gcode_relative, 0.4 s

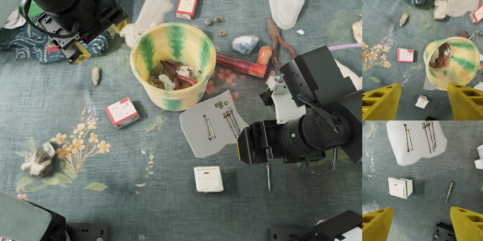R 161 -137 134, 8 32 -94, 16 -94 -31, 69. L 310 149 254, 21 -8 -97, 62 -76 20, 58. Camera -6 -7 690, 37 4 -93, 3 -100 -3

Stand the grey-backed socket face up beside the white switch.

T1 G91 G1 X17.4 Y-46.1 Z-10.3 A5.6 B-15.0 C0.9 S70.4
T2 G91 G1 X0.0 Y0.0 Z0.0 A0.0 B0.0 C0.0 S58.9
